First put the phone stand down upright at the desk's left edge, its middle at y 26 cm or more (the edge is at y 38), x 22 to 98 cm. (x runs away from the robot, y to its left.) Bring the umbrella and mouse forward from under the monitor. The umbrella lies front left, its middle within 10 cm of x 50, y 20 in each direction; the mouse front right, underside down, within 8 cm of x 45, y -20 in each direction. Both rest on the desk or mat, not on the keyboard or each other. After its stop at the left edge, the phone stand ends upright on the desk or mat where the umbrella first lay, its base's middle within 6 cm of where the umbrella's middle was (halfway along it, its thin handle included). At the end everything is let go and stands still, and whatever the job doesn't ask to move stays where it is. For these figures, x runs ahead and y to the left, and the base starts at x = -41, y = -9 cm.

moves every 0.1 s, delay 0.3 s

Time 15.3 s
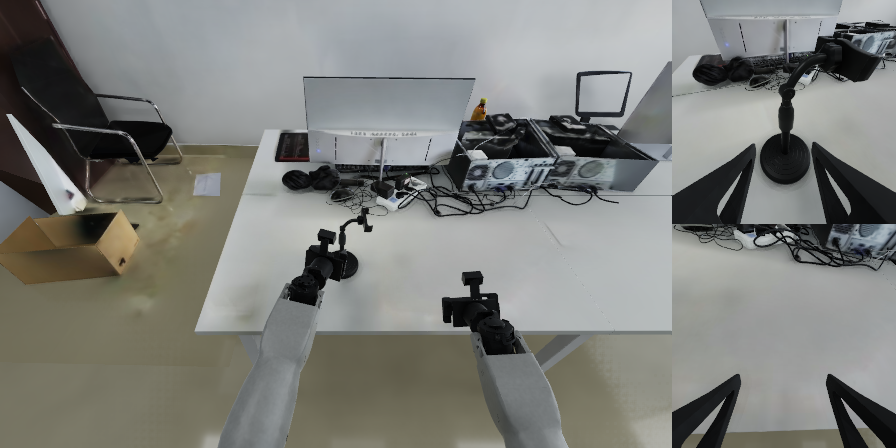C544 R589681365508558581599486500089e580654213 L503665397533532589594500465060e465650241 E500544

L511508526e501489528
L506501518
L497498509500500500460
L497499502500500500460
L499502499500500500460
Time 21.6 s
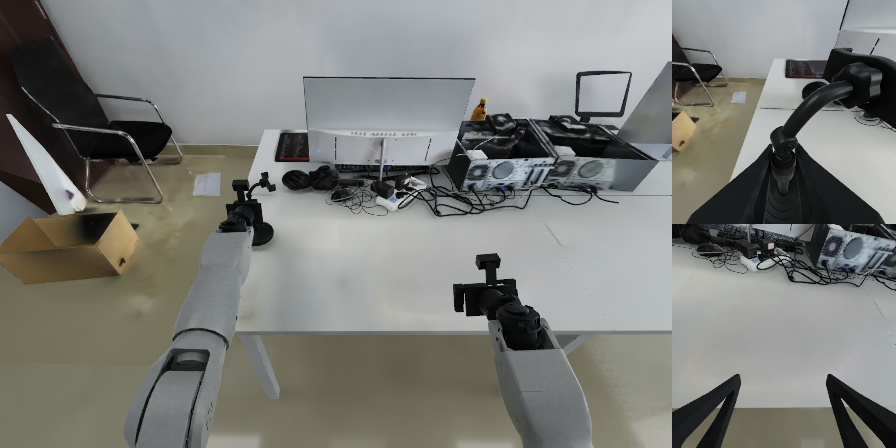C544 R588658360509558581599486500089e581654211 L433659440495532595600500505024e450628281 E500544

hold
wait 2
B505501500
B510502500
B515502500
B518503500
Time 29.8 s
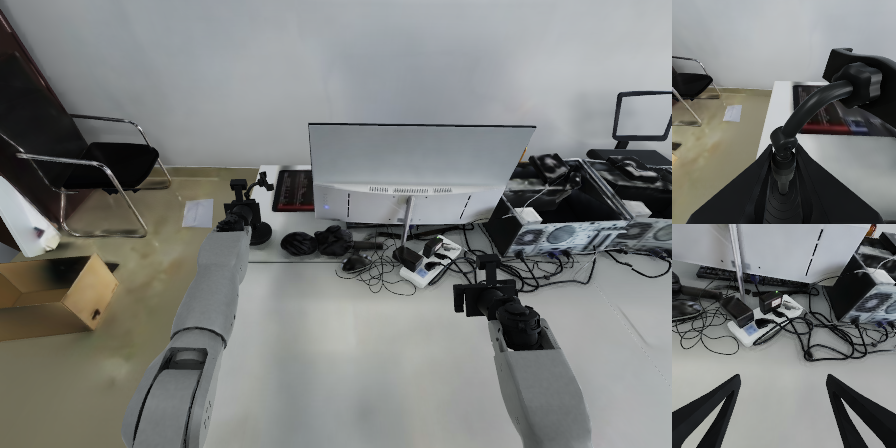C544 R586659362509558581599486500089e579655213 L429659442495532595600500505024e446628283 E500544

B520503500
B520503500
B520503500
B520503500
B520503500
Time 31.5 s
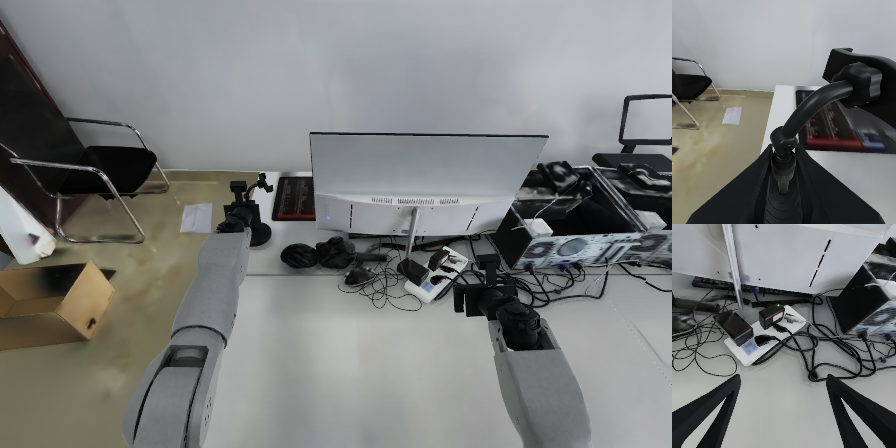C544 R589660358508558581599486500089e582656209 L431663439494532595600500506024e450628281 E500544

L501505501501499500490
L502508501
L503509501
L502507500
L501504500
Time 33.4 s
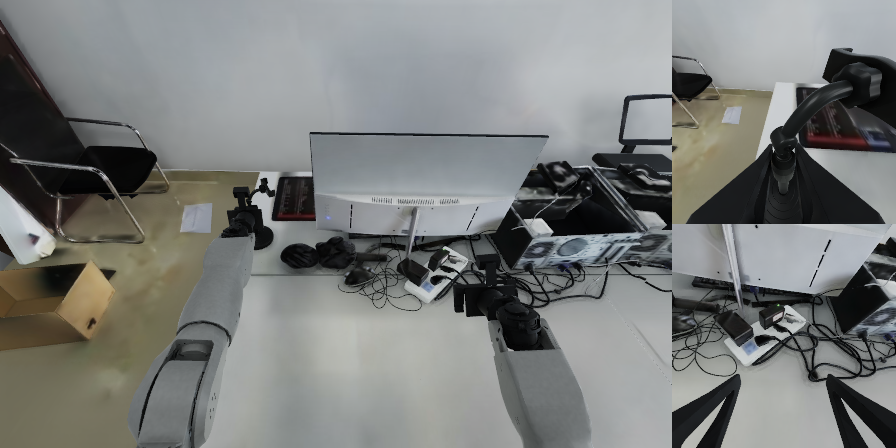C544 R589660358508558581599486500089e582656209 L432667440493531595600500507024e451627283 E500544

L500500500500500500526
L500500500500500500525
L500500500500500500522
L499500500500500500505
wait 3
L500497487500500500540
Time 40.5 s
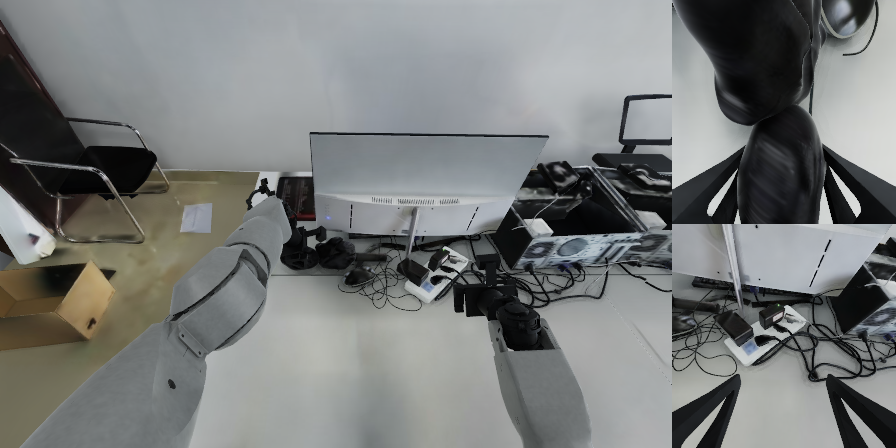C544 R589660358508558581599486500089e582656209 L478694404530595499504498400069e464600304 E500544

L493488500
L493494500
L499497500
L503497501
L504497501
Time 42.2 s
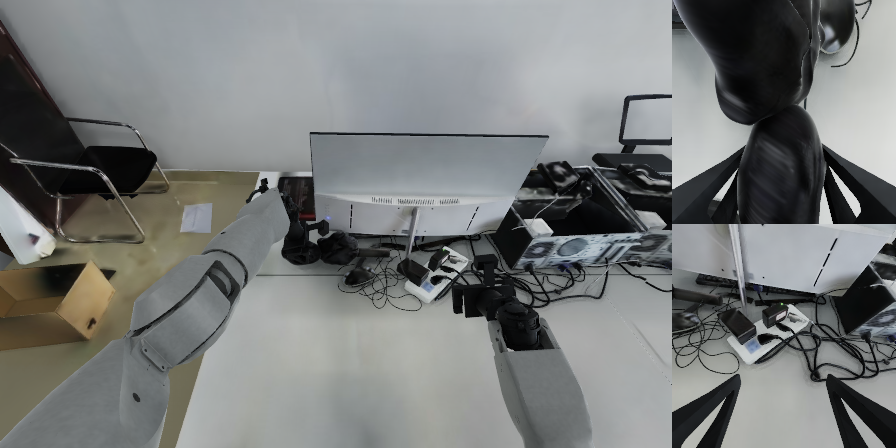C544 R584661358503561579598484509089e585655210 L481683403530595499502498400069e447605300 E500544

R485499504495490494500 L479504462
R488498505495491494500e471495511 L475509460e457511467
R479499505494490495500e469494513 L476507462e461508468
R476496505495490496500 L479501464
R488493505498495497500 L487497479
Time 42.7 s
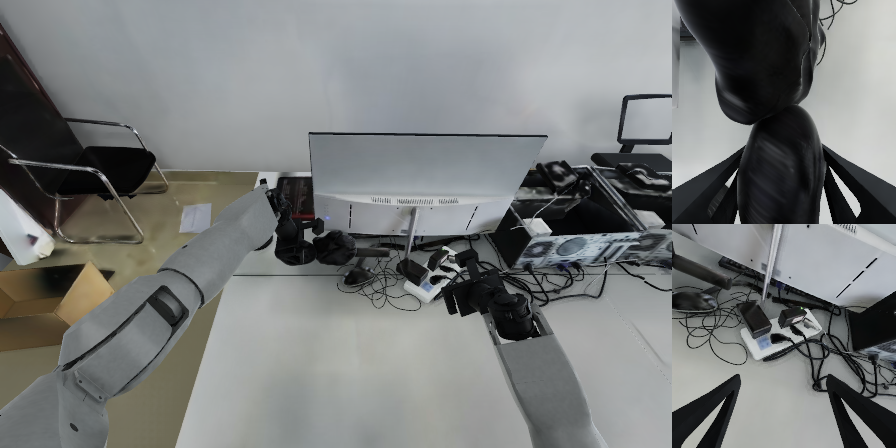C544 R581660360499565576593472526089e592654215 L474679392530595499503498400069e428609290 E500544

R493494505498494496500 L486500478
R489496505497492495500 L485500472
R486496506496490494500 L483501463
R492495505498494496500 L483504474
R493495506498494496500 L482504476
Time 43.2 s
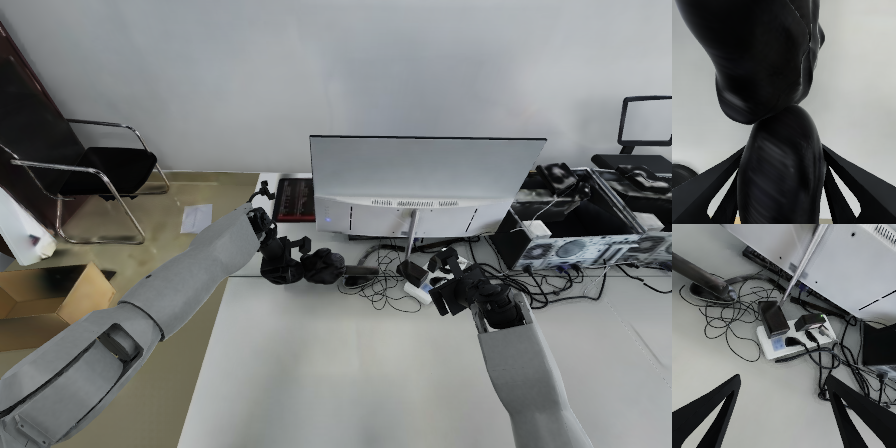C544 R570661360492571570586469541089e584653219 L467679379530595499502499400069e411612279 E500544

R488498506497492495500e503496514 L484500473
R486498507496490494500e504495518 L486499465
R490495507499494497500 L486503476
R489495507499493496500 L484506476
R486498506497490494500e500495516 L485504473
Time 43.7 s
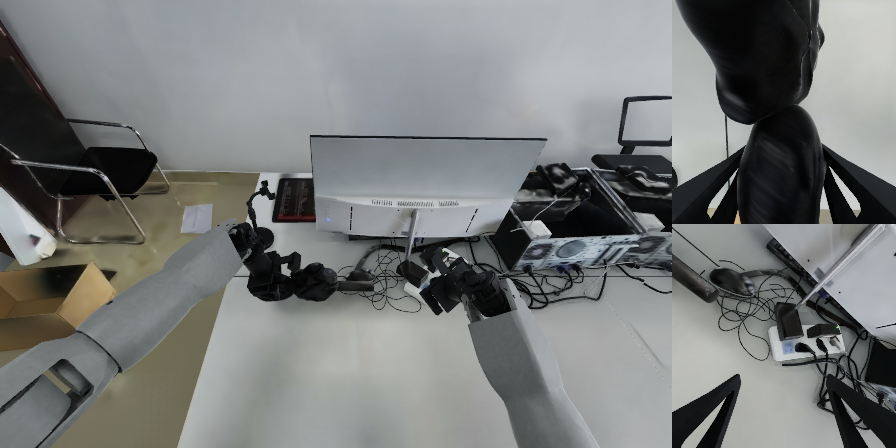C544 R565661362489577563576466555089e588651226 L461679364531595499501498400069e399613268 E500544

R486499507496489494500e496495519 L486503467
R485495512497490495500 L480508465
R481496511496489494500 L478510465
R486497510497490493500e494494521 L483508468
R491496512497490493500e487495520 L484509468
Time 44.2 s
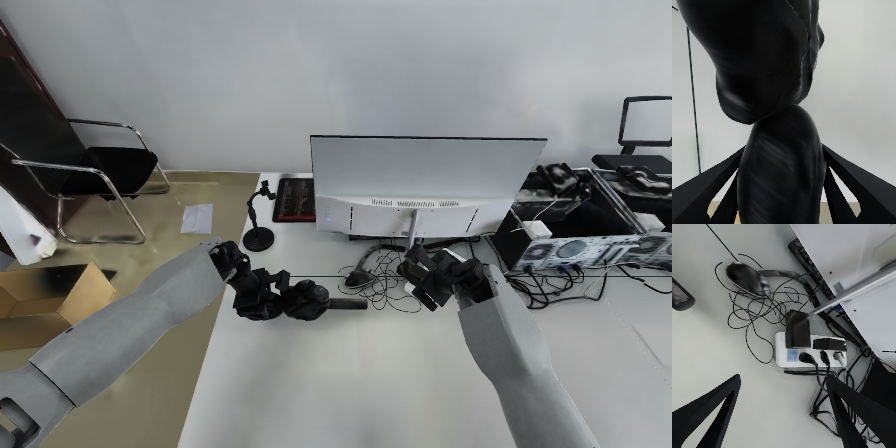C544 R559661364486581557565464567089e588650232 L455680353530595499502498400069e390612258 E500544

R482498512496489495500 L483509467
R477500509496489496500 L485507470
R482497514497488494500 L485513474
R482499515495486492500e490488530 L487517479
R482500519495485490500e487486534 L492521487
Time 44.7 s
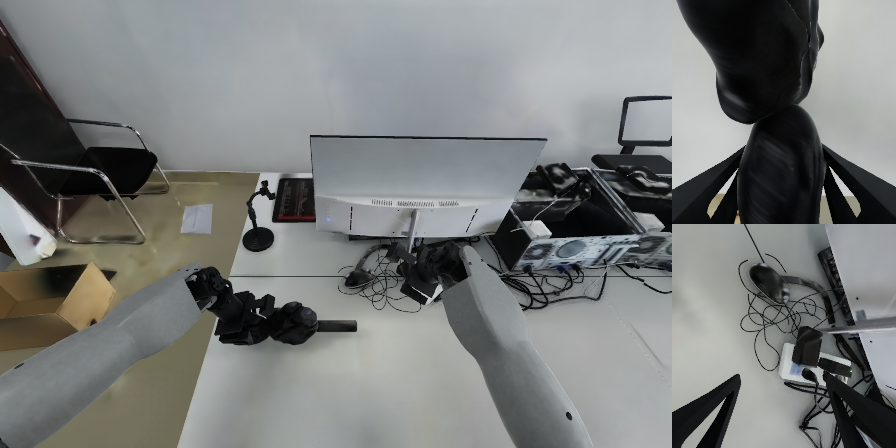C544 R548663368484587546545465582089e587647245 L447684336530595499502498400069e380609245 E500544

R473500519495484492500 L498524492
R471500518494483492500 L500516498e506509496
R477500521494485492500 L501507499e504506496
R477500522495485492500 L502501498
R475499521495484492500
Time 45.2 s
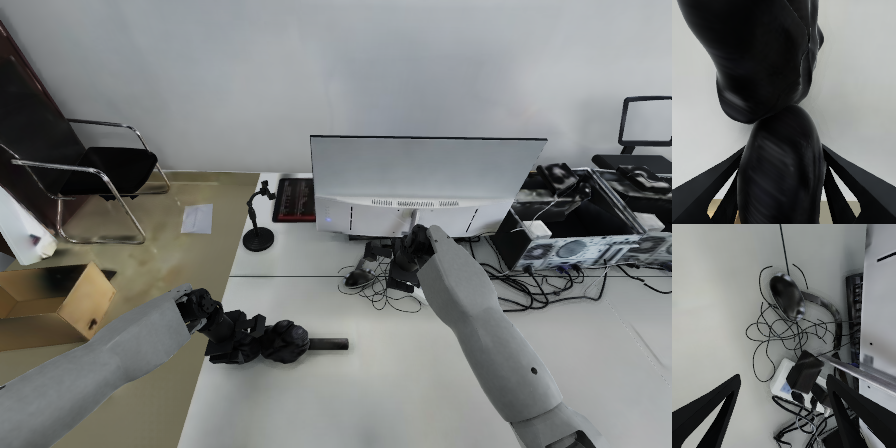C544 R540666373487593533519469593089e584641258 L443692331529596499503498400069e378608240 E500544

R475500518495485492500e488474536
R479499517496488493500e489475532
R486496516497490495500
R494495511498495497500
R492497507498496498500
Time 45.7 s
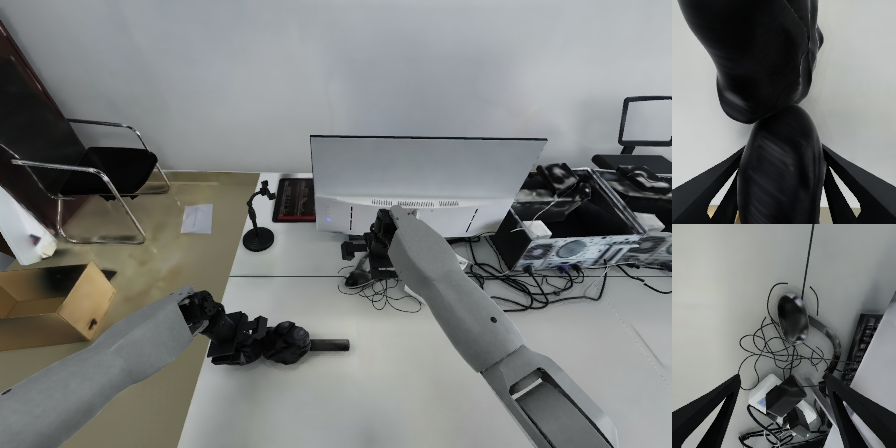C544 R528669381494598520489479597089e579632274 L444693331530596499503498400069e379610240 E500544

R490500505498494497500
R489502504498494497500
R490499504498495498500e497488512
R491497506499496498500e498486512
R494495508499496498500
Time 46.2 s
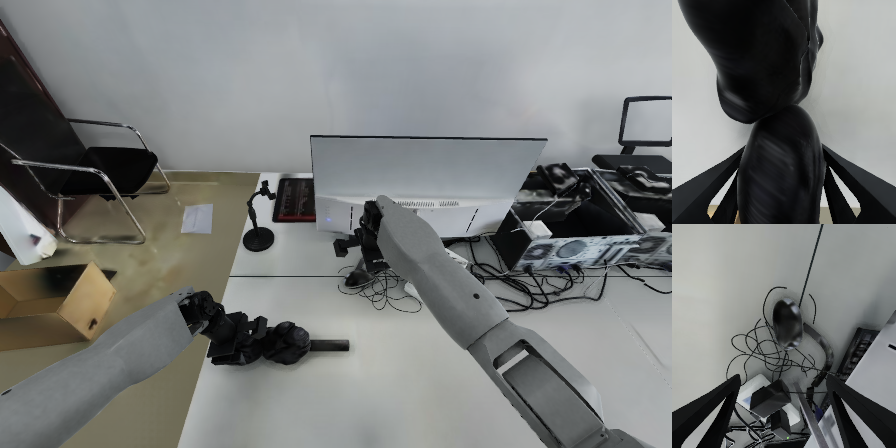C544 R525670386498599515478485596089e575626281 L444693331530596499503498400069e379610239 E500544

R496497508499496498500
R496497505500497499500
R495497502
R496498500
R497499500
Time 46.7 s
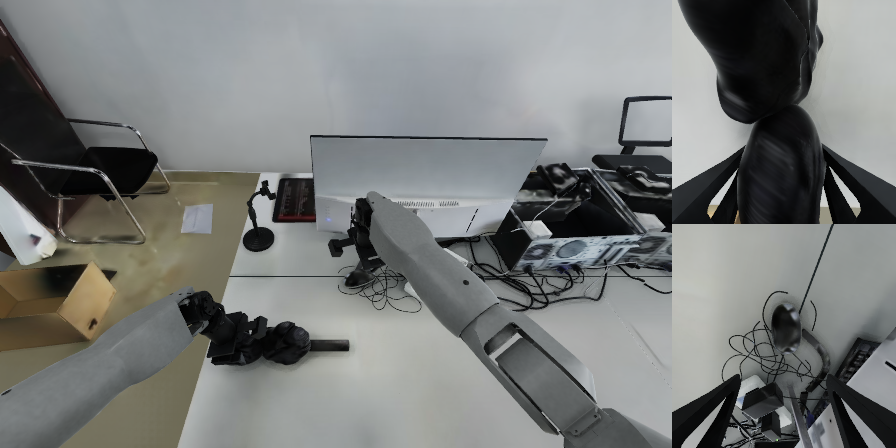C544 R523670388500599512472489595089e573622285 L444693331530596499503498400069e379610239 E500544

R497499500
R497499500
R498498500
hold
hold
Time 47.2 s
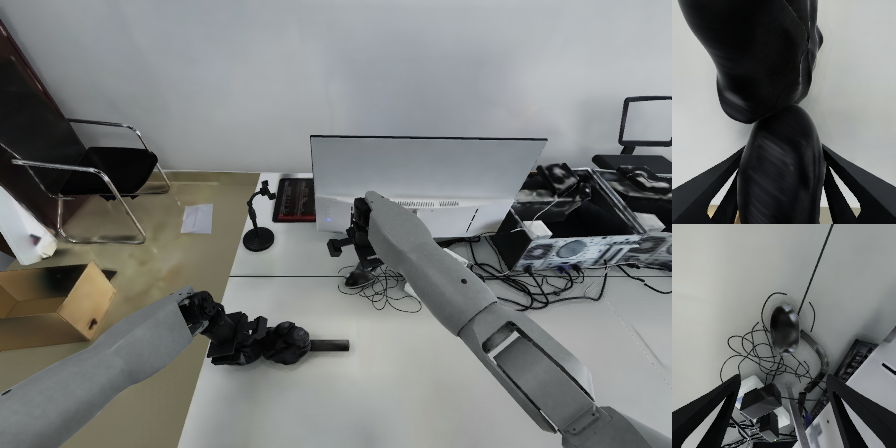C544 R522670388500599512471489595089e572622286 L444693331530596499503498400069e379610239 E500544

hold
R499513503500499499500 L500499500500500500522
R498528505500498499500 L500499500500500500522
R497524502 L500499500500500500520
R497524501498498499500
R497529505499497500500
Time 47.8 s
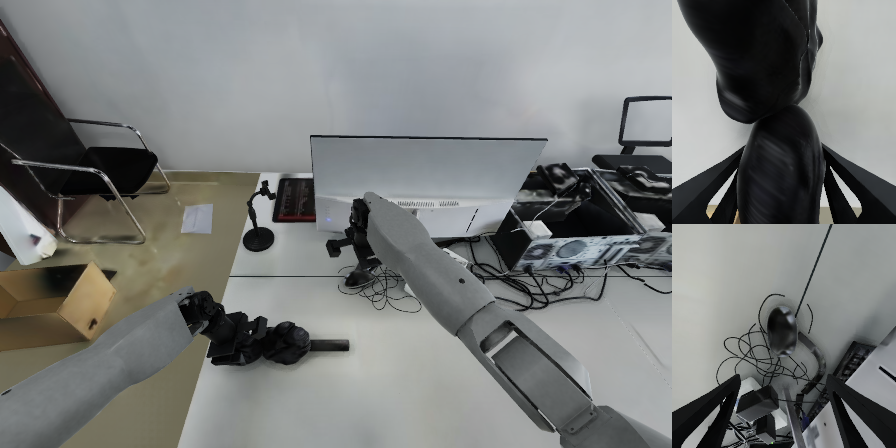C544 R521673389500599513469487594089e571621286 L444693331530596499503498400078e379610239 E500544

R498522502
R498515500 L495485500
R498514502 L491471500
R499513502 L489471501
R500513501 L485470504
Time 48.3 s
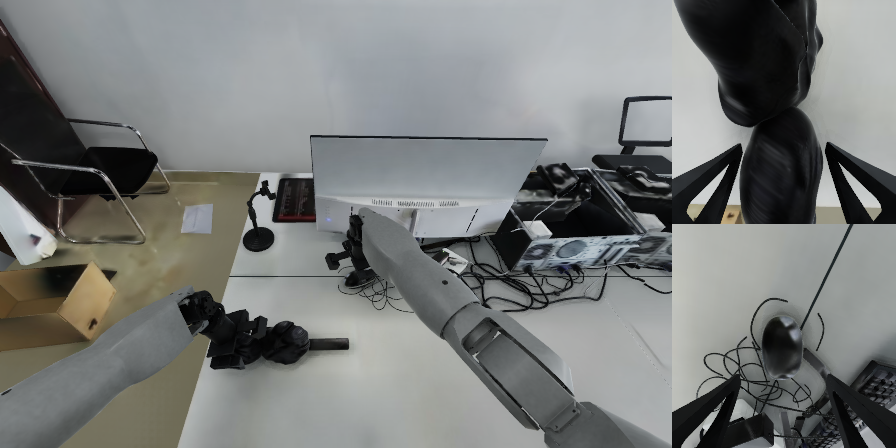C544 R520686390501599512466489593089e565621287 L444693331530595499502498400089e378609239 E500544

R500513503 L487468500
R500510502 L492473499
R500509501 L490475505502497500481
R500511502 L490472509503495498481
R500512502 L493478518505491496490
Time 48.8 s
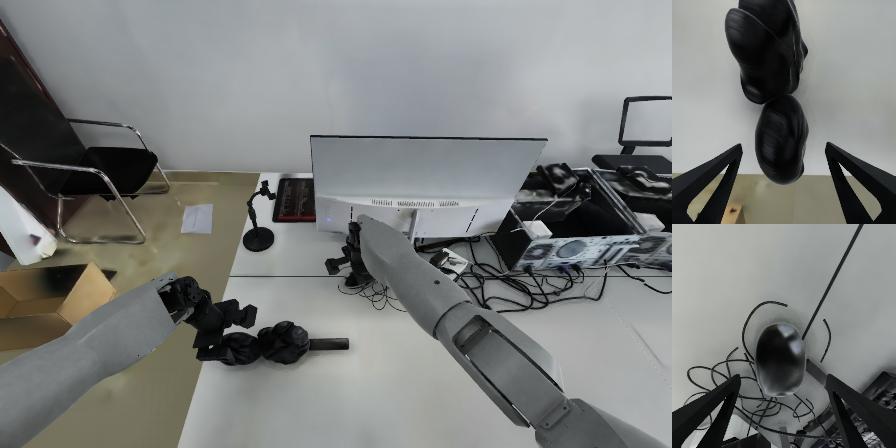C544 R520694391501599512466489593089e562620287 L440679331530595499502498400089e374603238 E500544

R499512502 L492488526506487495500
R499506502500500500460 L496498528507485494500
R499499501500500500460e502495504 L500503527506485493500
R499484501500500500460e513497503 L501503527506485492500
R501471503501500500460 L501502530507484492500
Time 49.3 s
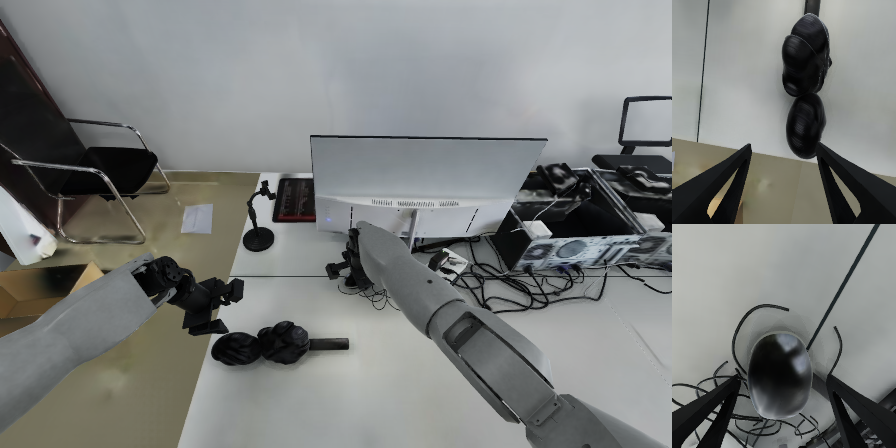C544 R520701392501599511466490594074e559619288 L436667343536592515519509402069e372601237 E500544

R506464505501501499460 L500501531508484493500
R506464505501501500460 L501502529507484493500
R504479503 L502502528506485492500
R502490504 L501502529507485492500e524528499
R503497501 L500501531507484492500e526530500
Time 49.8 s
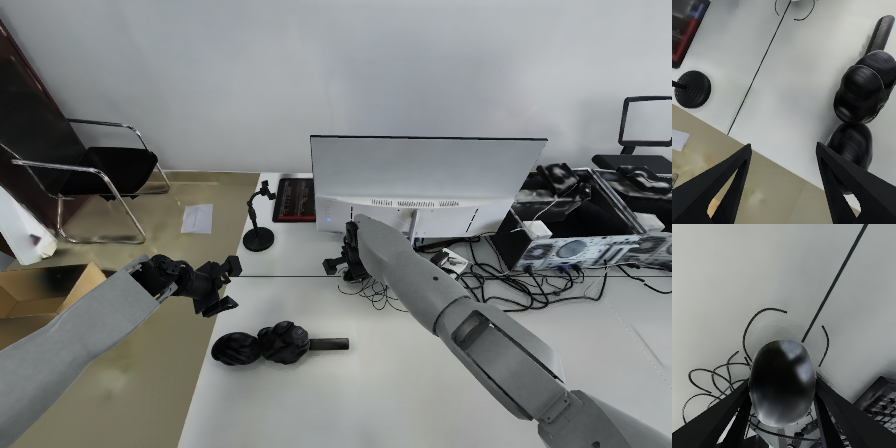C544 R519690391501599511464490593057e563618289 L436666359541583539546518413069e378609236 E500544

R502499500 L503503529507484492500
R502499501 L505504528506485492500
R502499501 L504503529507485491500
R501498501 L502501531508484491500
R501498501 L502500531508484492500
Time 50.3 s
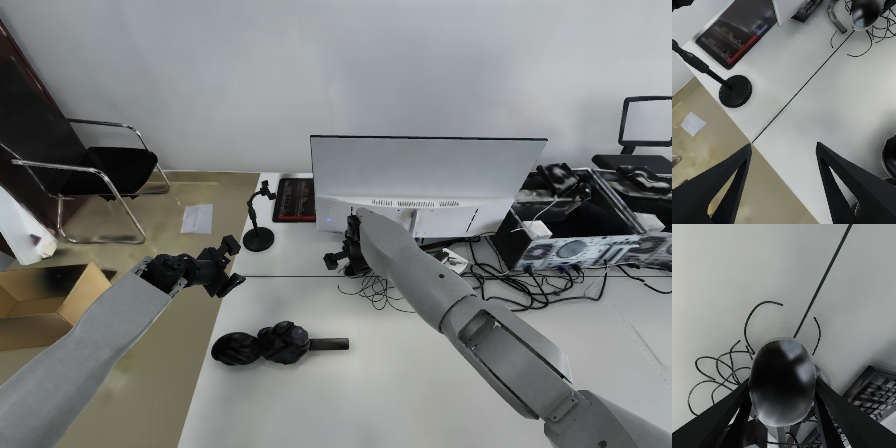C544 R519688392500599512464489593057e565618289 L435665374538572559568521430069e388621237 E500544

L504501530507485492500
R500498501 L504500531507486491500
L504499532508485491500
L502495535509484492500
L504496534508485491500
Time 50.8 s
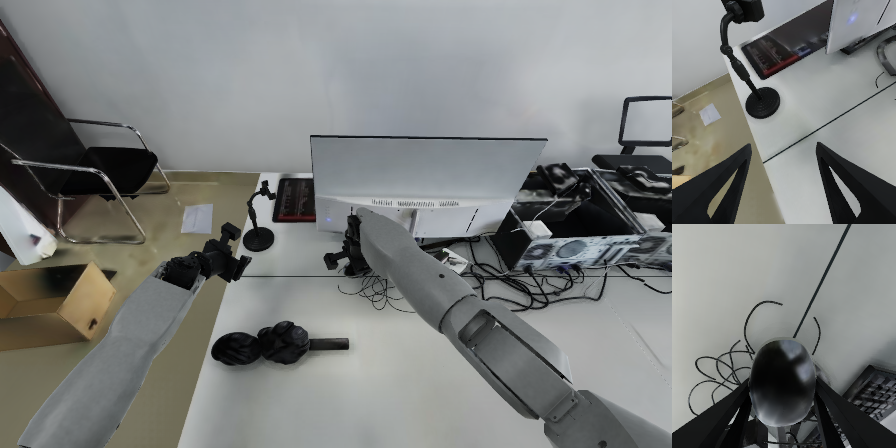C544 R519687392501599512465489593057e565618289 L435665390528558577587519455069e403633240 E500544

L505497533508486491500
L504497530507486492500
L503497526506488493500
L503497522505491494500
L503498513503495497500
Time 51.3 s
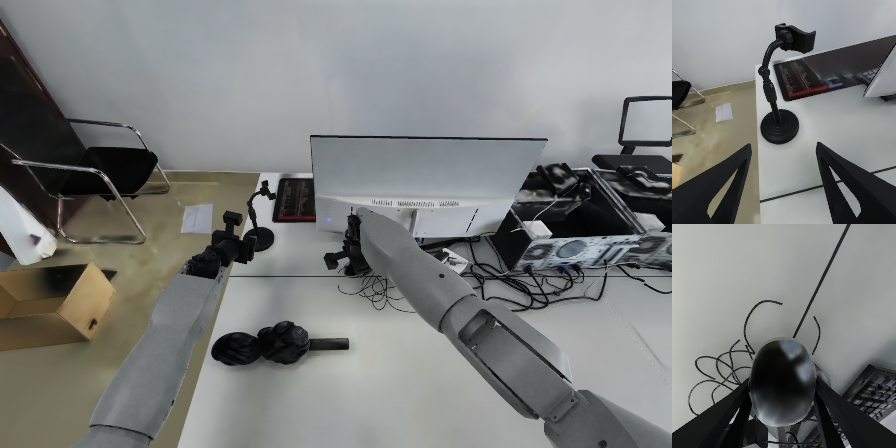C544 R519687392501599512465489593057e565618289 L434663406511542590598511482069e421640248 E500544

L500498510502495498500
L498498510502494498500
L498499510502494497500
L503498510502496497500
L502499509502497498500
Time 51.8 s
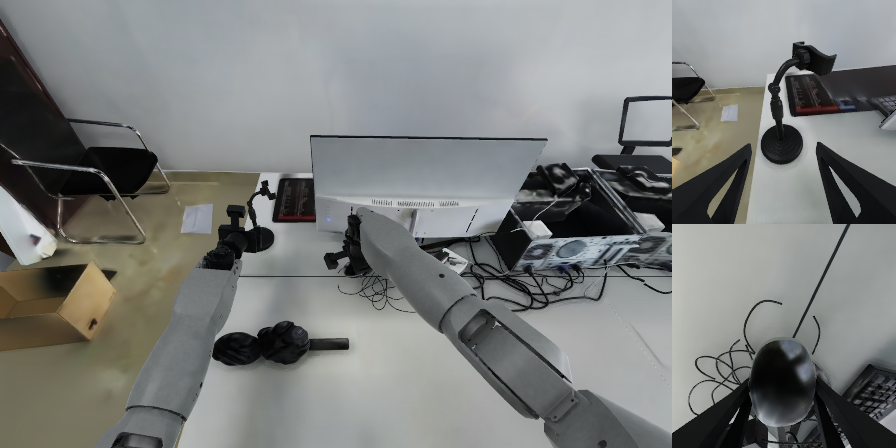C544 R519687392501599512465489593057e565618289 L434662414502535594600505496069e432641254 E500544

L499499508502496498500
L498498508502496498500
L500498507501497498500
L501498504
L500498501
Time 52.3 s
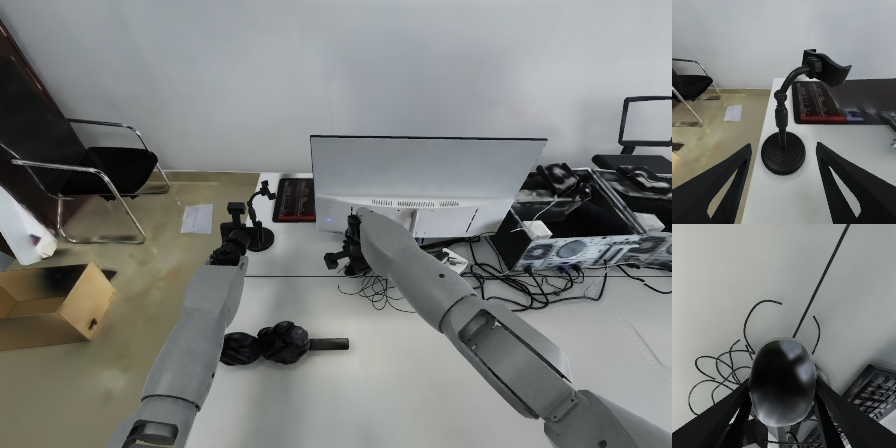C544 R519687392501599512465489593057e565618289 L434662418497531595600502503069e436640258 E500544

hold
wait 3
R507498487500503500490 L498504509500500500491
R515498474500505500490 L496508518500500500491
R521502465500505500490 L496508524500500500495
R521510472499504499490 L500501519
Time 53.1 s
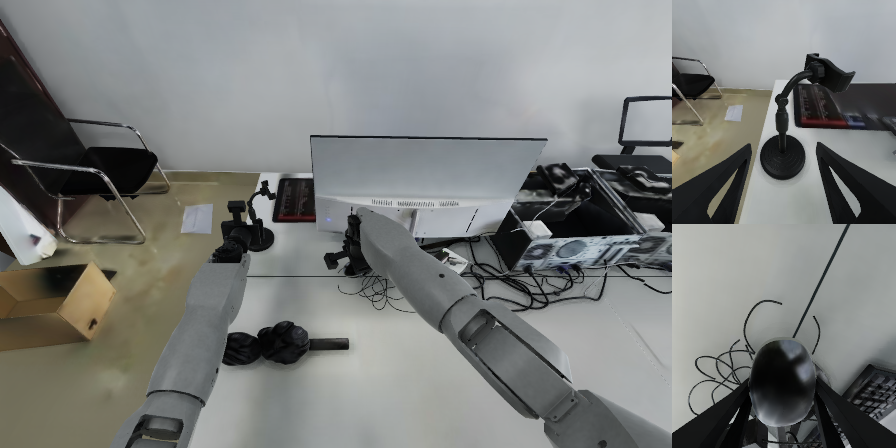C544 R519687392501599512466489593057e567619288 L434662420495531595600500505068e438640260 E500544

R520510472499504499490 L502500517
R518503469499505499490 L502501517
R516498466500505500490 L501507518
R513502476 L501502513
R517505474499503500490 L502500514
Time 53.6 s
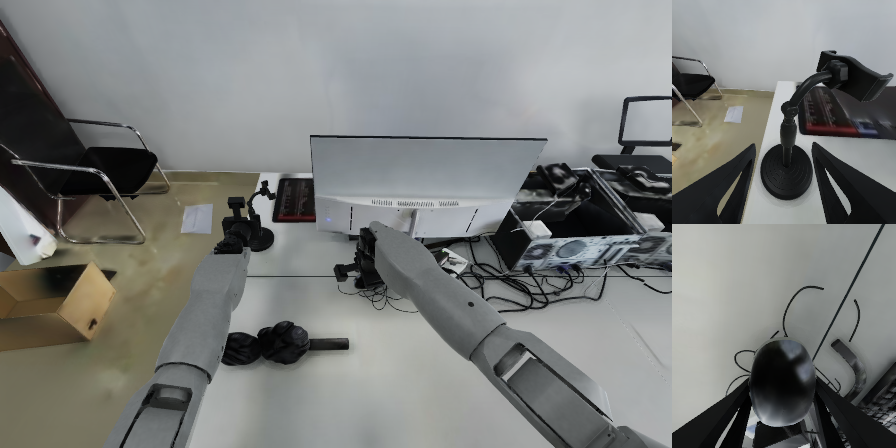C544 R527687379502599511474490596057e580627279 L431666429494530595600500506060e440635269 E500544

R519504469499505500490e532506481 L502500517
R519501464500505500490e537505478 L502504519
R518503475500503499490 L502499514
R517503475499504499490 L503496508500501500460
R516502469499505500490 L503496503500501500460
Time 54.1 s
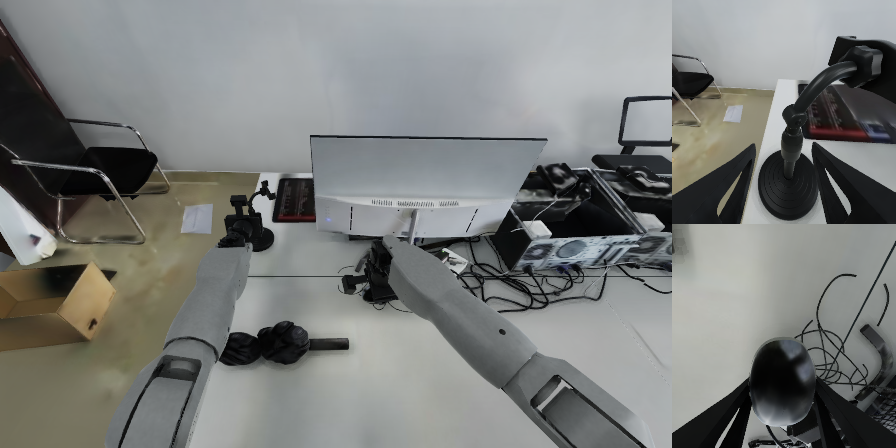C544 R533685366502599512482488598057e592632270 L430669436494531595600500506060e443629277 E500544

R516499464500505500490 L503499500500501500460
R516504473499503499490e526499484 L502501499500500500475
R517505473499503499490e526497484 L501501499500500500478
R518500472500505500490 L501502499499500501478
R519496468501505500490 L501501499500500500478
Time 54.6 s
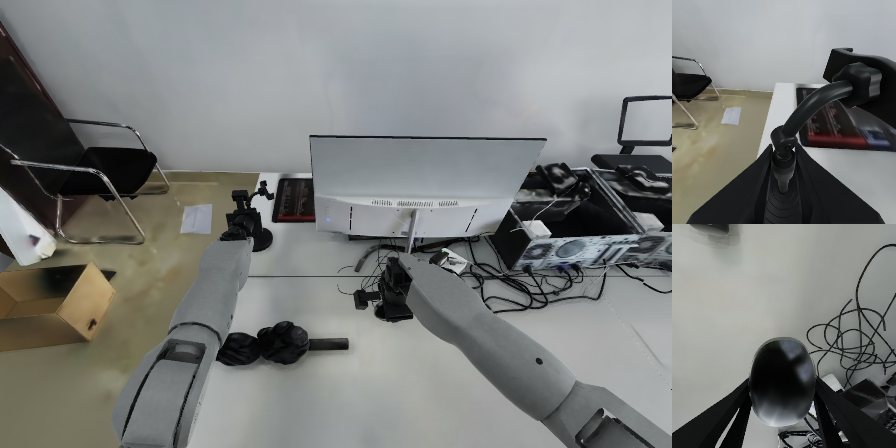C544 R540685353503599512490489599057e604634260 L431668439495530595600499506024e444625282 E500544

R516502474499503499490
R516505471498503499490
R515502469500505500490
R518500464500505500490
R516504473499503499490
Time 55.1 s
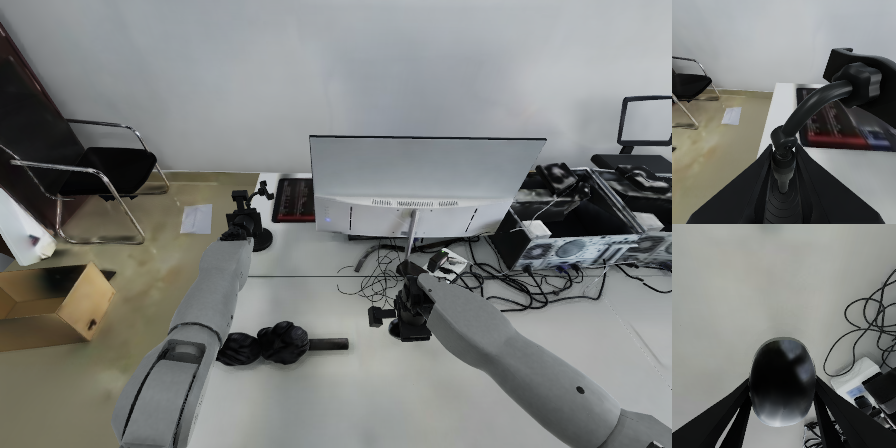C544 R548685340505599511498489599057e615634251 L431668439495530595600499506024e444625282 E500544

R515508474499503499490
R513509473500504500490e508505470
R509505479e503506473
R506518482498501500490
R501522488
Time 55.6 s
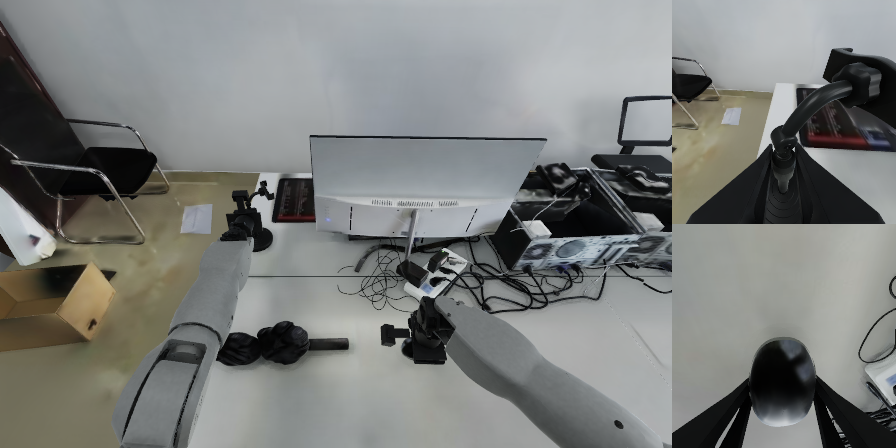C544 R555686328506599511506489599057e623634241 L431668439495530595600500506024e444625282 E500544

R500519493
R498515495e487510487
R498512497e486511487
R495512494
R495512493
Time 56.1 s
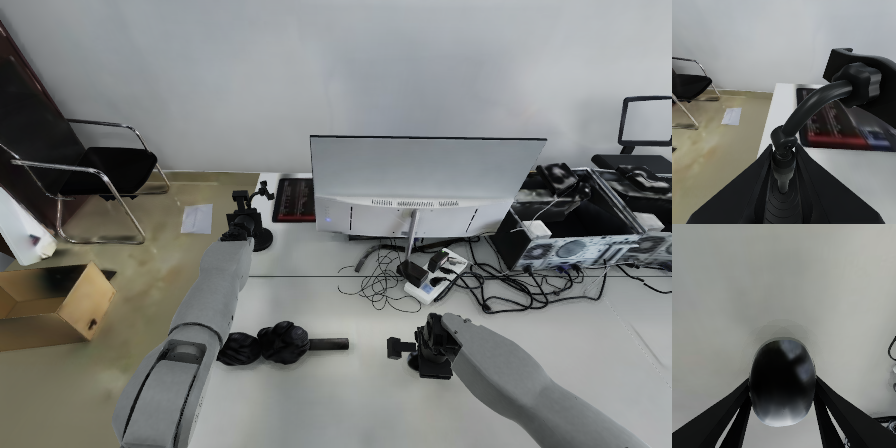C544 R558693324506599510508489599057e622637233 L431668439495530595600500506024e444625282 E500544

R498510496
R498509496e488507489
R498509496e486509488
R496508494
R495506493
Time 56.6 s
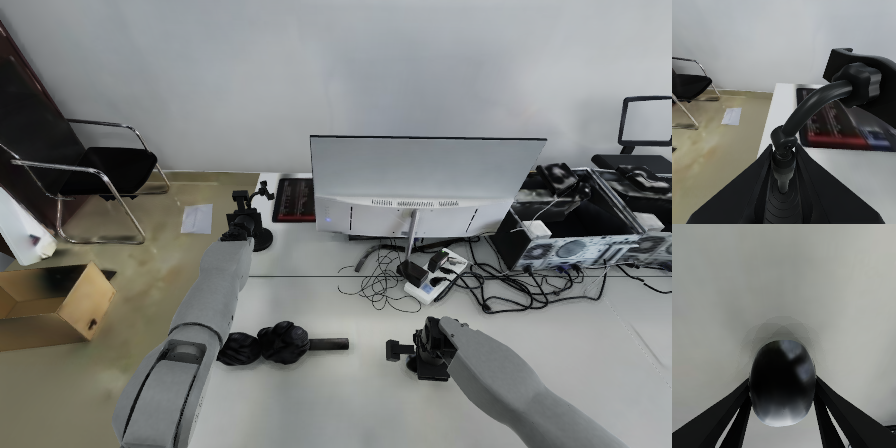C544 R558697324506599511508489599057e618640230 L431668439495530595600500506024e444625282 E500544

R498502496
R499501497
R499501497
R498501497
R499500497
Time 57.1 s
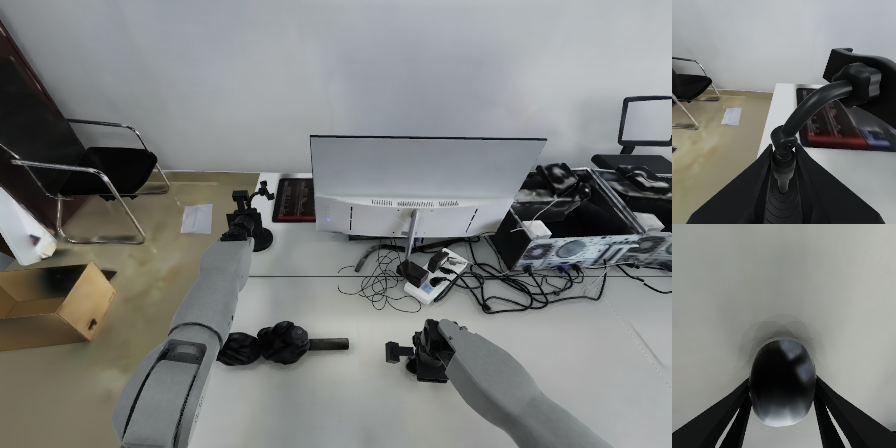C544 R558699323506599511508489599057e615642228 L431668439495530595600500506024e444625282 E500544

R499500498
hold
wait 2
R499499500500501500526 L501486495
R499499500500501500526 L502473491
R499499500500500500522 L512473483501504501490
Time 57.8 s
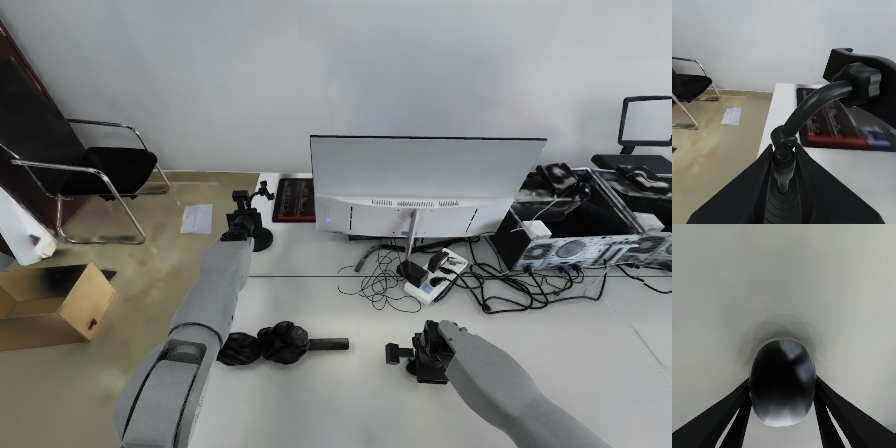C544 R558700323506599510508489599057e615642228 L431668439495530595600500506024e444626281 E500544

R501499500500500500505e493503494 L518472481503506501490
Re492504493 L514474488504504501490
R499500498 L519476489505505500490
R498501497 L525475486505506500490
L528476483505507500490
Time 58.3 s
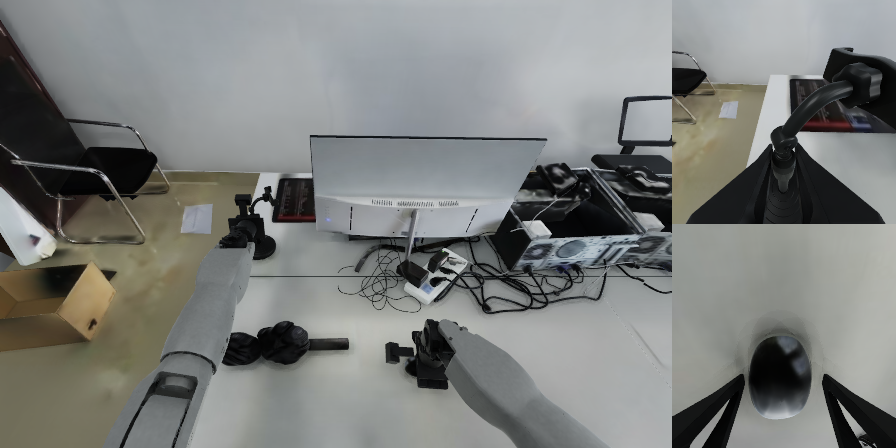C544 R558699324506599511508489599081e614643227 L436667430499536593600500502024e441634271 E500544

R501486500 L528480482504507500490
R499474498e500499498 L529480482504508500490
R499468500e502498500 L528478483505507500490
R503467501 L528477486505507500490
R504468498 L531478487505508500490
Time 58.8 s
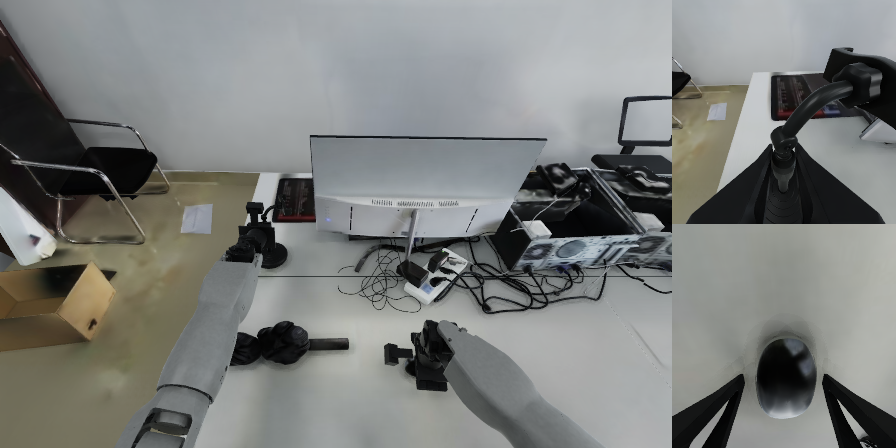C544 R557697321505599509508491599081e613643226 L449666419508536593600500491024e440640260 E500544

R506469499 L530477490505508500490
R515468502 L531477493505508500490
R521467501 L532478495505508500490
R527468500 L534477496505509500490
R528470498 L534477497505509500490
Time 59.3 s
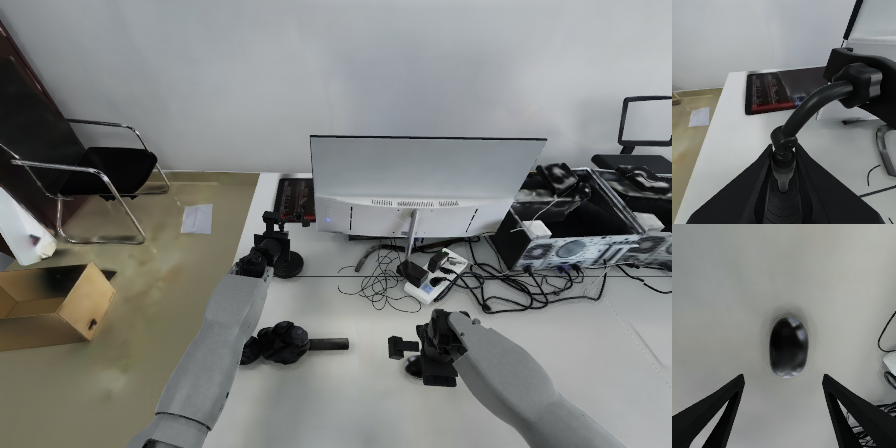C544 R557683319505600509507491599081e617641227 L464665409520536591598499478024e439644252 E500544

R527471496 L534478499504508500490e507499503
R528471495 L533478501504508500490e509499505
R520481497 L523477503505505499490
R513490501 L528480505505505498490
R503495503 L530483507505505499490
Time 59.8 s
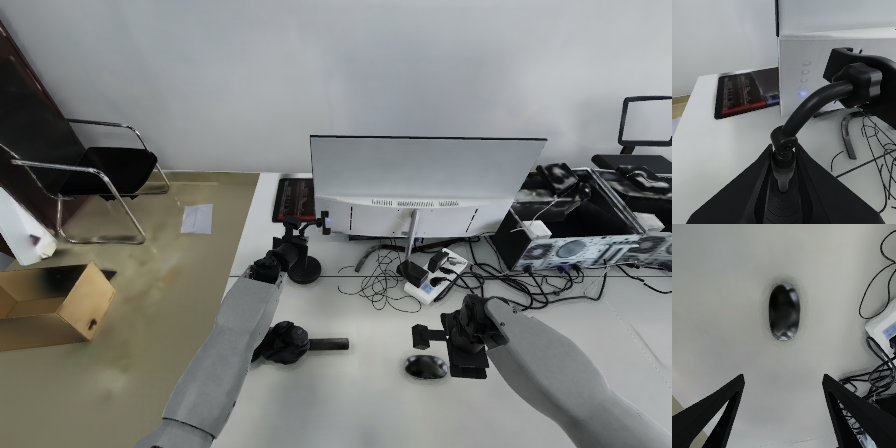C544 R568668318505599510508490599081e627635227 L479665404533537587594500465024e440645250 E500544

R500498502 L527483508505505499490
R501498502e508492505 L522485510506503499490
R501498502e509490506 L515487511505501499490
R504496504 L512489511505500499490
R503496505 L511491510504500499490
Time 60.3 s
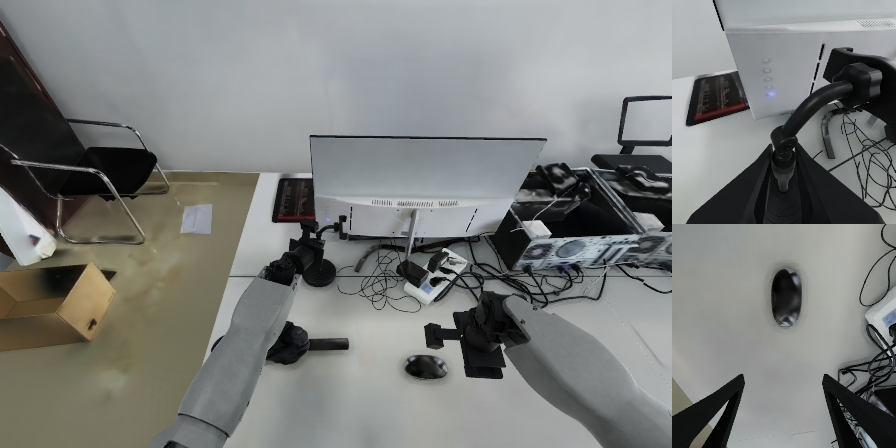C544 R572665317505599510508490599081e634630227 L492667403540536584591499458024e444645251 E500544

L509490508504500500490
L507491506
Re508491505 L504494504
Re509490505 L503496504
R504497501 L503499504
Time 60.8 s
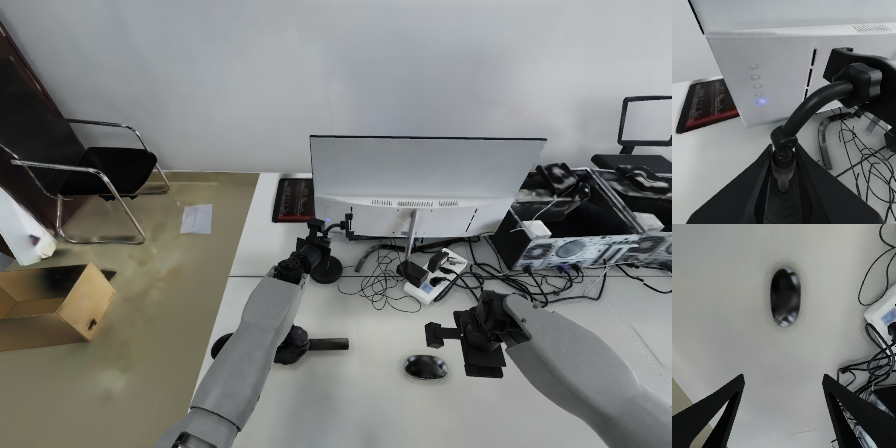C544 R573664317506599510508490599081e636628228 L496668406540533585591500458024e447645254 E500544

R503497502 L503500504
L502498503
L502498501
L502498501
L501497501
